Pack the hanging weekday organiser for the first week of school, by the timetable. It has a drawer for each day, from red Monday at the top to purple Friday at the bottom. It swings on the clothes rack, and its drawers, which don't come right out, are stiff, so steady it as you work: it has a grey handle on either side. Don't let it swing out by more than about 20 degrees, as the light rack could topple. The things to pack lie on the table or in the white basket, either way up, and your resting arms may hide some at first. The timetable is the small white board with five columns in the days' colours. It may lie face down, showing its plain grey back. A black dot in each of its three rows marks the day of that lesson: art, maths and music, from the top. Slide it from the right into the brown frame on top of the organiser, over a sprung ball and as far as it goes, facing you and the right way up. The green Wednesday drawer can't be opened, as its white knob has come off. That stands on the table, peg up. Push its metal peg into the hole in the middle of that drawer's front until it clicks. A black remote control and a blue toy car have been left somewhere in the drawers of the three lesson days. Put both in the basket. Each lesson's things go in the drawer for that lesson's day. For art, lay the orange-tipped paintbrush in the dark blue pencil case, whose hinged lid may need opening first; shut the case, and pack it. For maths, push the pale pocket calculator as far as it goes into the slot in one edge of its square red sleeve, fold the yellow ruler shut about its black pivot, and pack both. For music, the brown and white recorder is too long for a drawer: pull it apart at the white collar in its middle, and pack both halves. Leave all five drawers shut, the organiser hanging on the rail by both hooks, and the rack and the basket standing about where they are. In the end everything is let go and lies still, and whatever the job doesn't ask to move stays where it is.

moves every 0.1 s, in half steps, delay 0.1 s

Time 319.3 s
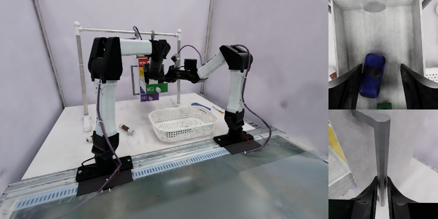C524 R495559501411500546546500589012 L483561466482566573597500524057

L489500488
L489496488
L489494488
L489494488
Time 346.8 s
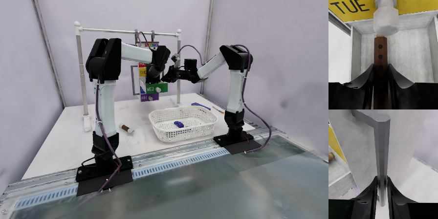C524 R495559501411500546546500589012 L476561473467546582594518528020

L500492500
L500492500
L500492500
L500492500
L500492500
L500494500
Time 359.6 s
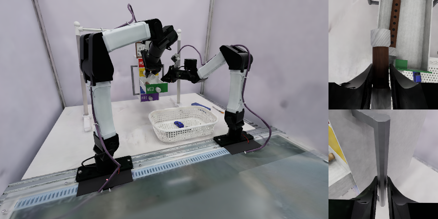C524 R495559501411500546546500589012 L480542446468558575592500539023

L539500572500512500490
L539500565500512497490
L533498557501512496490
L529492556502510494490
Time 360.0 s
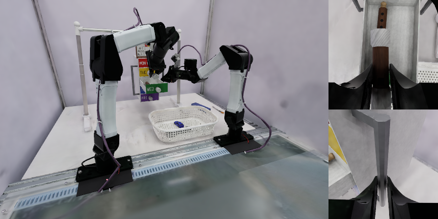C524 R495559501411500546546500589012 L485543455471559576594502535023

L527492552503510497490
L525494545503508497490
L525496539503508497490
L517496535501506496490
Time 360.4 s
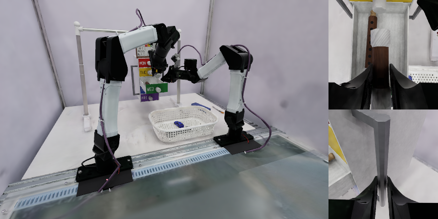C524 R495559501411500546546500589012 L487543460473558577595502532023

L516494534501506496490
L516492534501506496490
L517494533503506497490
L515496529503506497490
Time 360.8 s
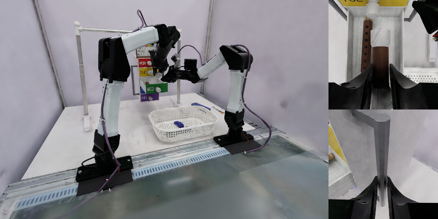C524 R495559501411500546546500589012 L489543463474558577595501531023

L512496523503504497490
L509494521502504494490
L507494519502502494490
L506494518502502494490
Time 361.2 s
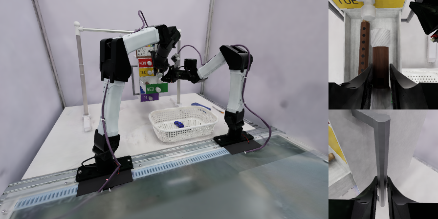C524 R495559501411500546546500589012 L489544463475559577595502530023

L507494516
L507494514
L505496510
L505500504
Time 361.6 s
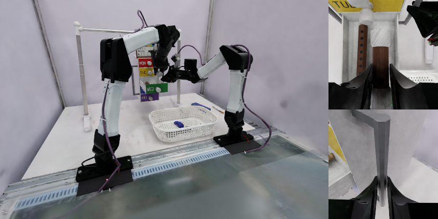C524 R495559501411500546546500589012 L490543465476558578596499529023

L502500501
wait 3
L496512499
L493522499
L492538501
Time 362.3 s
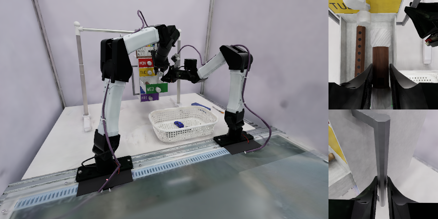C524 R495559501411500546546500589012 L491544466477558578596499529023

L490544499
L489528501
L489512507505498494490
L489494504506498492490
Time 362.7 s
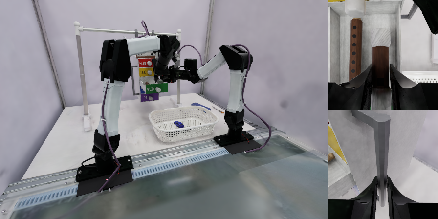C524 R495559501411500546546500589012 L490555467475561575596503529023

L492494501504500493490
L494506495
L494514492498500496490
L491506489
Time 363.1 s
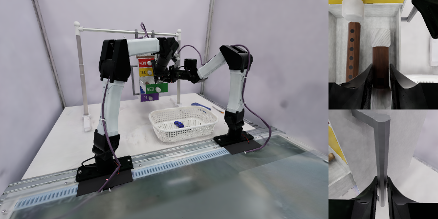C524 R495559501411500546546500589012 L490557469476561575596502530023

L492500491500500494490
L491502492
L491508489498500496490
L491510489495500496490
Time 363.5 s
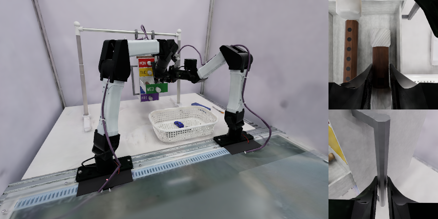C524 R495559501411500546546500589012 L490559469476563574596501529023

L492506491
L492500491
L493500489
L493498489
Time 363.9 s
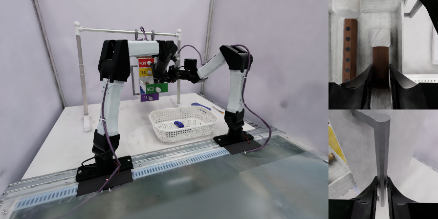C524 R495559501411500546546500589012 L489560469477564574596500529023

L493498489
L493498489
L492498488
L493496489
L495492490
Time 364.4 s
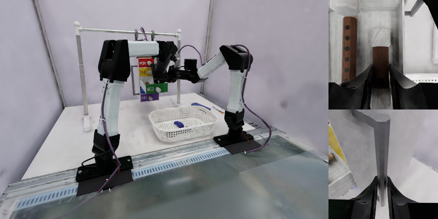C524 R495559501411500546546500589012 L489561469477564573596501529023

L495492493
L497494495
L498498496
hold
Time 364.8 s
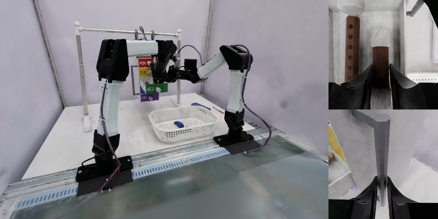C524 R495559501411500546546500589012 L489559468478563574596500529023

hold
hold
L498502499500500500514
L498502499499500502514
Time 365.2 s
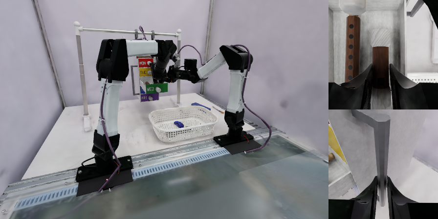C524 R495559501411500546546500589012 L489559468478564574596499529023

L498502499500500500513
hold
hold
hold
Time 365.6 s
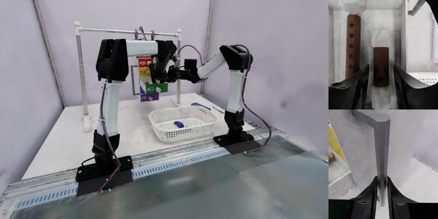C524 R495559501411500546546500589012 L488560468478564574596500529036

hold
L502472501
L502446501
L502420494503498500500
L505414488504498498500
L509458458507496501500
L512494434510494501500
